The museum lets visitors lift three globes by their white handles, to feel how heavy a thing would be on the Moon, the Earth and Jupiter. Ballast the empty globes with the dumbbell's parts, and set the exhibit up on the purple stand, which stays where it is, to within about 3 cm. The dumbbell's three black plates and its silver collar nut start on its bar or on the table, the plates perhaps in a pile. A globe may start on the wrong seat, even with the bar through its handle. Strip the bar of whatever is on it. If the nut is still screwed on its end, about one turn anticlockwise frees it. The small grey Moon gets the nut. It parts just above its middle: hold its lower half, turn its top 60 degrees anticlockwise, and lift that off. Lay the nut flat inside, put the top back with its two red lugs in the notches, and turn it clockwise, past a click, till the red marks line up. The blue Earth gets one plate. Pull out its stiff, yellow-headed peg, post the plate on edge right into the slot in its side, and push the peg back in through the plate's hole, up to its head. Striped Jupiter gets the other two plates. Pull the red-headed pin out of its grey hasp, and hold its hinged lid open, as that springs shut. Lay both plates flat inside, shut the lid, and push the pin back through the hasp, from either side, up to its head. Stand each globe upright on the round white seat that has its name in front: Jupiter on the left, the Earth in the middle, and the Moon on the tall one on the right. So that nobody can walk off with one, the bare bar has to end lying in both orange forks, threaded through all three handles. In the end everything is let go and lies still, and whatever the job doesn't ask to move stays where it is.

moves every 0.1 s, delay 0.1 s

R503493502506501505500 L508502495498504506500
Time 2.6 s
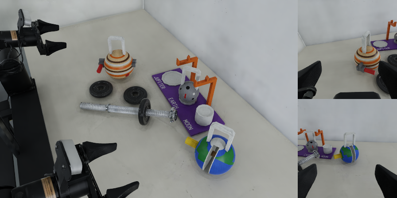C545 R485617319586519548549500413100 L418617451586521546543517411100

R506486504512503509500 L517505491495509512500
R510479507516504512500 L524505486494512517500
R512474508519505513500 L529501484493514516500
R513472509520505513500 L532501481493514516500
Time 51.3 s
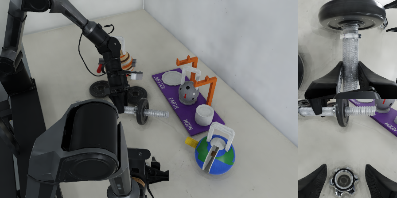C545 R490656348508553585600499492066 L474660395519572433470440426024

R494489524499504497500
R499490527499507496500
R500489531500509495500
R500492526500508496500
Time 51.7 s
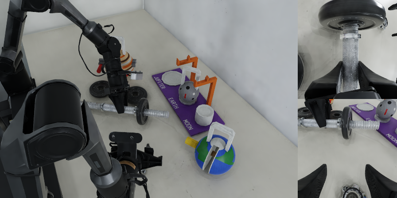C545 R487652358513553584599495487066 L474660395519572433470440426024

R501491525500508496500
R501491524500507495500
R500491524500506495500
R502493516499505496500
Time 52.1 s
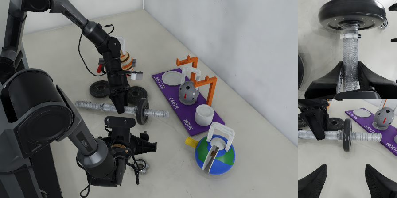C545 R485650367521552583598492480066 L474660395519572433470440426024

R503494513499504497470
R503493513500504497470
R503492514500503497484
R504492513501503496500
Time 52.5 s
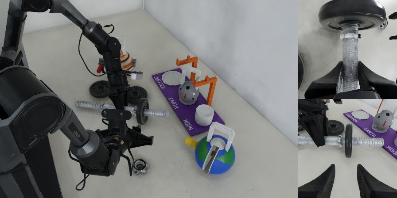C545 R485649370524552582597491477037 L474660395519572433470440426024

R504493511500503497500
R503493510500502497500
R503493510500502497500
R503493510501502497500
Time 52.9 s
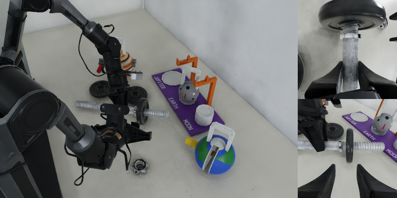C545 R484648373527552581596489474037 L474660395519572433470440426024

R504494509501502497500
R505494506501501497500
R505495504
R504496504
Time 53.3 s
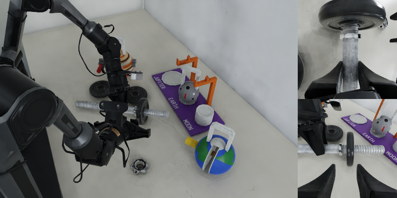C545 R484647375529551581596488473037 L474660395519572433470440426024

R504496504
R504496503
R503497502
R502498501
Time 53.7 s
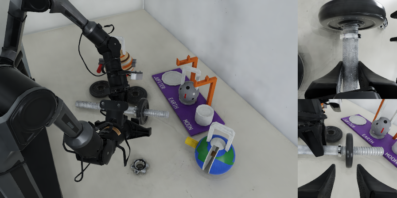C545 R485646375530550581595487473037 L474660395519572433470440426024

hold
hold
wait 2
R504505509500501500500
R508508516
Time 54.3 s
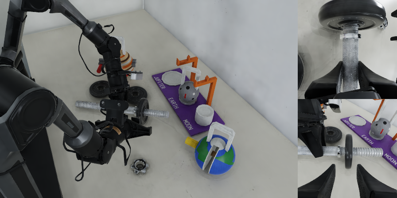C545 R485646376530550581595486473037 L474660395519572433470440426024

R510511519499502501500
R508511517
R506511513
R504510508
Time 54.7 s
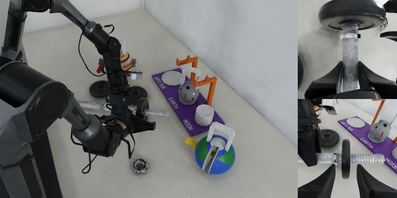C545 R489648382532550581595486471037 L474660395519572433470440426024

R502510506
R502510506
R502510506
R502509507
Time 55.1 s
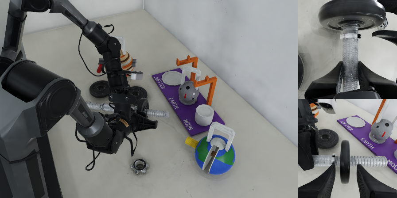C545 R490649384532550580595487471037 L474660395519572433470440426024

R501509507
R501508506
R500506503
R500505501
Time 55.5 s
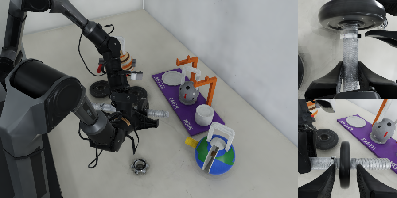C545 R491651386532550580595487471037 L474660395519572433470440426024

R499505500
R499505500
R499504500500500500463
R499504500500500500463
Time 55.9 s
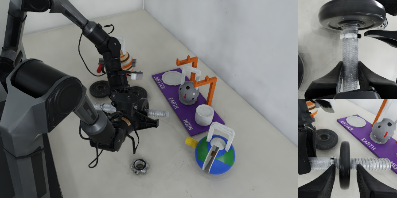C545 R491652386532551580595487471020 L474660395519572433470440426024

R499503500500500500480
R500502500500500501485
R500502499500501501485
R500502499500501501485
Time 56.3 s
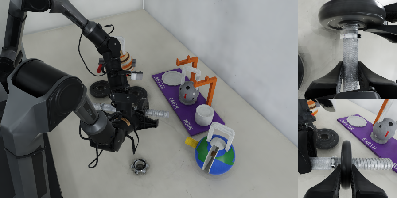C545 R490652387532551580595486471016 L474660395520572433470440426024

hold
hold
hold
hold
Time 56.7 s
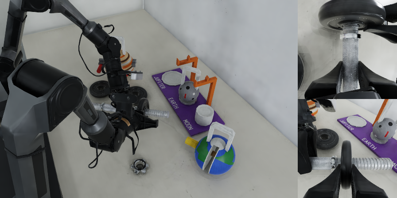C545 R490652387532550580595487471016 L474660395520572434470440426024

R502501499500500502490 L499498499501501502490
R503501498501500504490 L500496498501501504490
R503501499501500505490 L501495498502501505490
R503501498501500506490 L501493498502500506490
R503501499501499506490 L501491499501500507490
R503501499501499506490 L501490499500500507490
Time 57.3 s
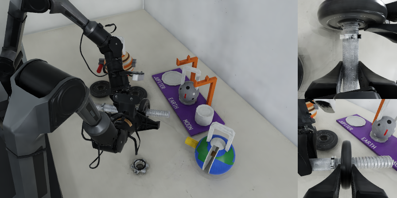C545 R492652386530550581595493470015 L475660394516575436472442424024

R502501499501499505490 L501488499499499507490
R502501499500499505490 L501486499499499507490
R501501499500499504490 L501486500499499506490
R501501499500500504490 L501487501498498504490
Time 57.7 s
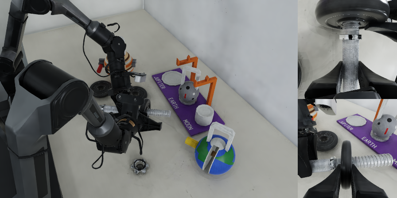C545 R492652386527550582596497471015 L475660394511577438475442423024

R500501499500500503490 L496487503498498502490
R500501499500501503490 L491487506497498502490
R500501499500501503490 L484488508497498502490
R500501499500501503490 L478488509497499502490
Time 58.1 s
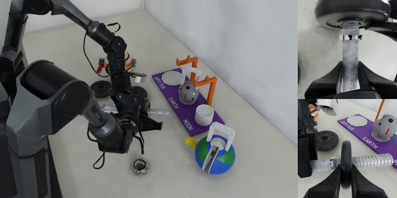C545 R492652387525550583596497473015 L474660394512578438476442422024

R502501498500502503490 L470488511497500502490
R505501496500504503490 L465489513
R507501495499504502490 L462489514
R508501495499504501490 L462488514
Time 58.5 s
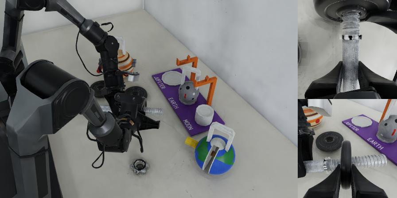C545 R489652388522550584597499475015 L468660396512578438477442422024

R510501494499504500490 L472487511
R508501494498503499490 L475487509497500501490
R511501493498504500490 L475487509497500502490
R507501496 L477487509497499501490
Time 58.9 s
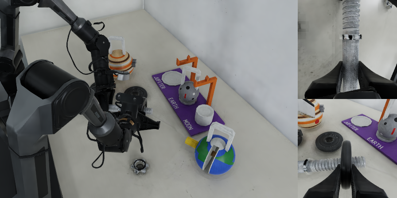C545 R490652387523550584596501473015 L459661398511578438476442422024

R503500498 L484485508497499501490
L487485507497498500490
L490485507497498500490
R493501503499497498490 L493483506497499498490
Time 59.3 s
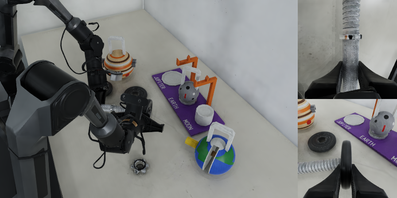C545 R494652385527551582594502467015 L452663400508579439479442421024

R489501505500495498490 L498476502495501495490
R489501505500495498490 L500474500495502494490
R491501504500496499490 L500474500495502494490
R492501503500497500490 L501474499495502494490
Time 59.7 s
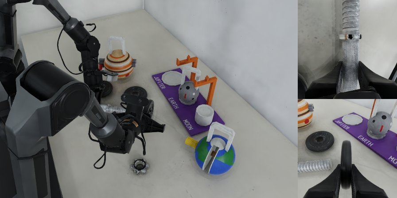C545 R495652385528551581595499468015 L447665402507580440482442420024

R493501503 L503474499495502494490
R493501502 L505474498495502494490
R495501502 L507474497495501494490
R496500501 L507474497494501494490
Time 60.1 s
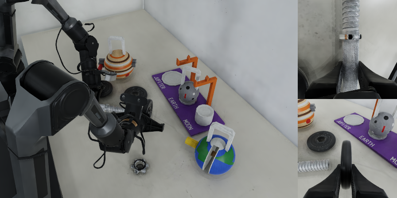C545 R494652386527551582595499469015 L446665403507580441482442420024

R498500500 L507474497494502494490
L507473497494502494490
L506475495495501495490
L504480493495501497490
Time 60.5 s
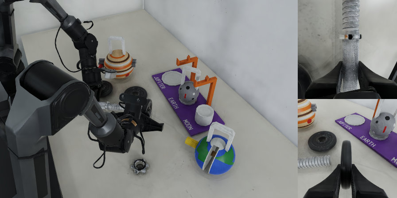C545 R493652386527551582595499469015 L447662404509580440480443420024

L502487493495501499490
L501493495497501500490
L501496497
L502498499
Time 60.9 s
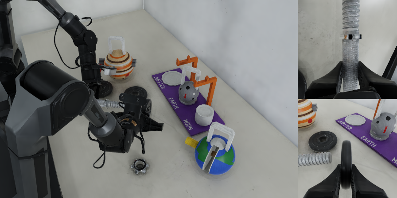C545 R493652386526551582595499470015 L448659402509577437478440423024

L502499500
hold
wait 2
R500494500501500500490
R501488501
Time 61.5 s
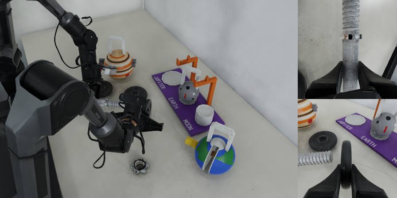C545 R493652386526551582595500470015 L448658402510577437478440423024

R503479498
R506471497
R513471486504503498490
R523472477506504497490
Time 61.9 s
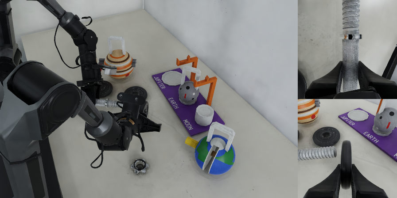C545 R491651382523558579596501471015 L448658402510577437478440423024

R525472481508504495490
R527471480509505495490 L502499494503505498490
R527470478509504495490 L503497488507510497490
R526470481510504495490 L503497486508511497490
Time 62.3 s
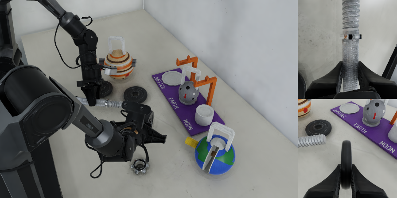C545 R495651372526559576594501467015 L449658401509578438476441423024

R526469480510504494490 L502498486510512496490
R527469478511504493490 L503500487511513495490
R526468482511504493490 L505501490511511495490
R526467481511504493490 L507501490512511494490
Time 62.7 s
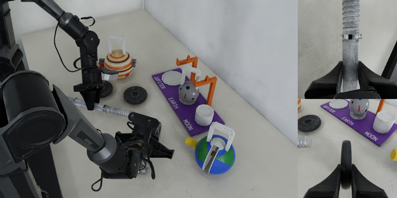C545 R501651359530560574592502461015 L448656395501583444461449423024

R527467478510504493490 L509500490512511493490
R526467481510503492490 L510500492511510492490
R526467479510503492490 L511500492511511491490
R527467477510504492490 L513500491512511490490
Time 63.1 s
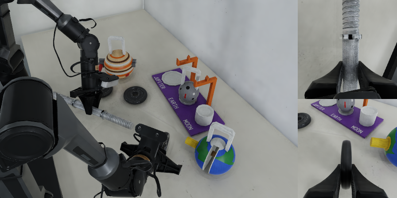C545 R505650349533560573590502457015 L448656390497587451451456425024

R526467480510503491490 L514500492511510490490
R527468478509504491490 L516500492511510489490
R529467474509504491490 L518500491511511487490
R528468478509503491490 L518500493510510487490
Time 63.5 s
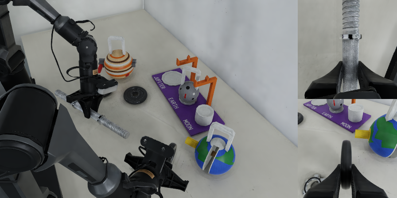C545 R510649338538559571587503451015 L448655386495592461438467429024

R529468476508504491490 L519500492510510487490
R529469474508504491490 L521500490511511486490
R528471476508504492490 L521500491510510486490
R528473478508503492490 L521500491508509486490
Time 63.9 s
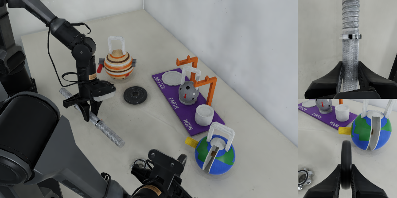C545 R515647329542558570585502447015 L449655383496595469428476434024

R526474482508502492490 L520500492506508487490
R525474485507502492490 L521500493506507487490
R523474489507502492490 L522500493505507488490
R521474491507501492490 L522499493504506488490
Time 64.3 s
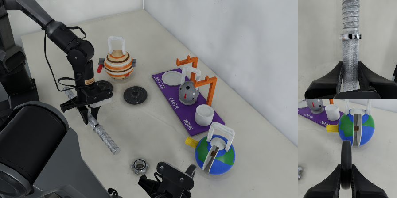C545 R519646321545557569583502444015 L449655381497597476422483440024

R519474493507501492490 L522499494502505488490
R517474497507500492490 L520498495501504489490
R515475501506500492490 L520498494502505488490
R514475503506500492490 L521498491504507487490
